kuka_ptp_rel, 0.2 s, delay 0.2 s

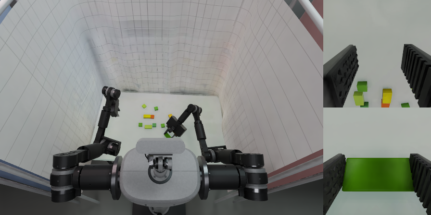R joints -70 96 84 -74 38 115 -111, 396 -67 32, -44 55 -71, 78 63 0, 56. L joints -118 -100 106 -95 -4 122 -111, 548 313 116, 1 -9 -100, 100 0 1, 41. Camera -172 7 1357, 53 -2 -85, 0 -100 2

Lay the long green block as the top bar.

R: PTP_REL {A1 0.53, A2 -0.35, A3 -0.76, A4 -1.20, A5 1.64, A6 0.84, A7 1.97}
R: GRIP(45.6)
L: GRIP(41.0)
